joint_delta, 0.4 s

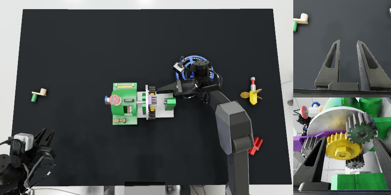R joints 15 130 -108 5 81 36, 457 -47 87, -14 99 -1, 3 -1 -100, 62. L joints 24 50 -34 -4 -32 10, 297 340 191, 78 -12 -61, -15 -99 0, 21. Camera 325 3 853, 14 0 -99, 0 -100 0

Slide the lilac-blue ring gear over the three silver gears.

R489403490633397413501
